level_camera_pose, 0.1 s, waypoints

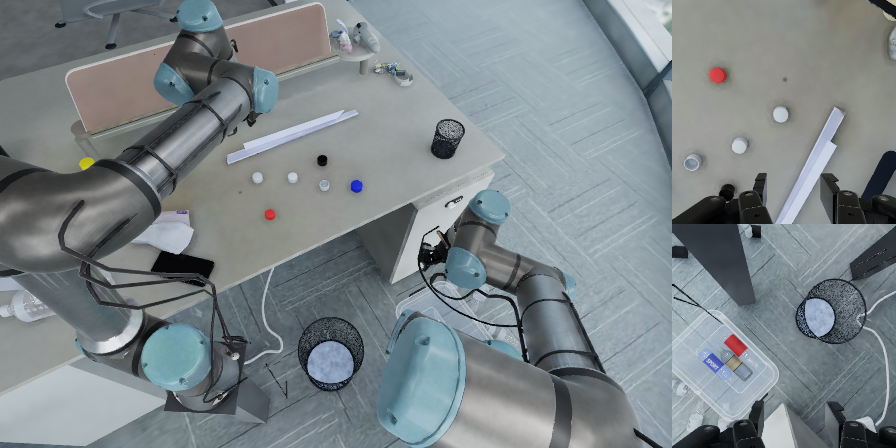R 283 910 423, -11 99 2, -95 -11 28, 53. L -227 700 761, 7 98 20, -80 -6 59, 47. Camera 1708, 2 85 53, 100 -2 0
R571727356489599502405489528053 L443675440507598520420494559047

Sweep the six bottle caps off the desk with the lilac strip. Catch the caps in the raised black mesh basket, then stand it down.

R562754349481597485408488537054 L451688456505599509435496576048
